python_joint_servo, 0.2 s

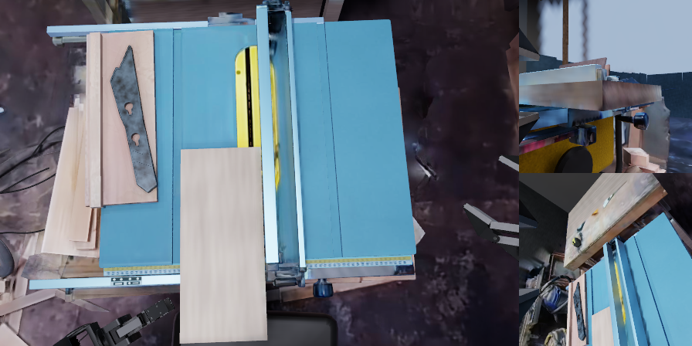R joints -41 -138 14 -134 86 -18 -35, 358 -270 477, 62 47 -63, -78 46 -43, 60. L joints 5 77 -74 -110 -61 10 59, 180 188 22, 55 -84 3, 3 -2 -100, 51. Camera 247 -4 1010, 22 1 -98, 4 -100 0
right.servo_j([-0.713, -2.412, 0.239, -2.346, 1.495, -0.315, -0.603])
right.gripper.move(0.060)
left.servo_j([0.091, 1.337, -1.283, -1.923, -1.071, 0.176, 1.022])
left.gripper.move(0.051)

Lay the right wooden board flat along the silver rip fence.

left.servo_j([0.118, 1.461, -1.290, -1.979, -1.037, 0.176, 1.095])
left.gripper.move(0.052)
